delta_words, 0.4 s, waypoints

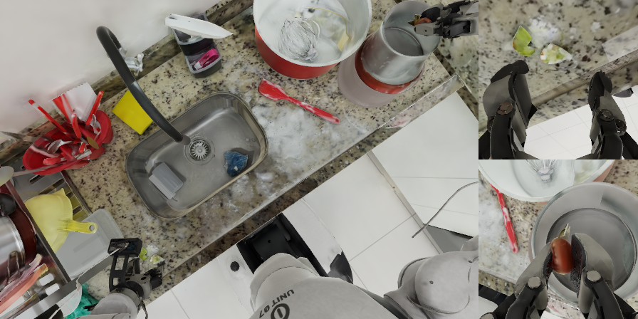R 405 524 329, -61 75 27, 62 24 74, 15. L -243 682 -254, 2 99 15, 100 -3 7, 54. Camera 937, 0 100 6, 100 0 0

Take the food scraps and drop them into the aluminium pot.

R right 22 down 16 away 18 tipaway 2 cw 1 tipright 2 close 6 L left 2 down 7 near 6 tipnear 1 ccw 3 tipleft 1 open 1
